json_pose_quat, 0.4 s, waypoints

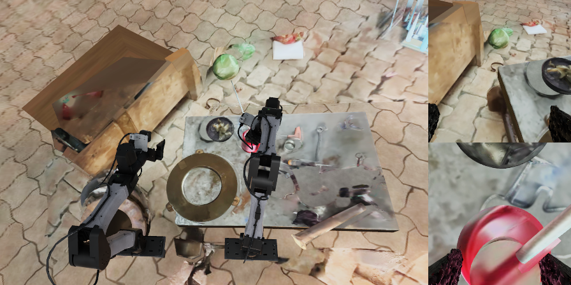R 472 -242 104, 21 39 -90, 87 -49 -1, 63. L 392 168 216, 89 -24 -38, -26 -97 1, 91. Camera -125 -195 1158, 47 10 -88, 4 -99 -9
{"right": {"position": [0.472, -0.242, 0.104], "rotation": [0.117, -0.842, -0.490, -0.193], "gripper": 0.063}, "left": {"position": [0.392, 0.168, 0.216], "rotation": [0.077, 0.823, -0.107, 0.552], "gripper": 0.091}}

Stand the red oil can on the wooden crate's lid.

{"right": {"position": [0.460, -0.260, 0.165], "rotation": [0.133, -0.830, -0.487, -0.237]}, "left": {"position": [0.409, 0.040, 0.177], "rotation": [0.190, 0.758, -0.213, 0.587], "gripper": 0.084}}
